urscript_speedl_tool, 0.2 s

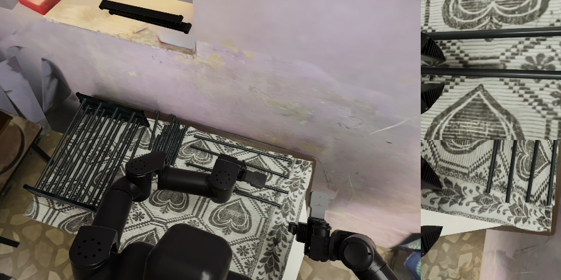R 298 1116 223, 5 94 33, 99 0 -16, 48. L 69 1268 412, 0 100 0, -32 0 -95, 30. Camera 1303, 0 90 44, 100 0 0

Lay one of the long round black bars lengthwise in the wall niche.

speedl(in_tool([0.000, 0.000, 0.000, 0.00, 0.00, 0.00]), a=5) # right
rq_move(124) # right
speedl(in_tool([0.000, -0.004, 0.020, 0.00, -0.01, 0.05]), a=5) # left
rq_move(173) # left
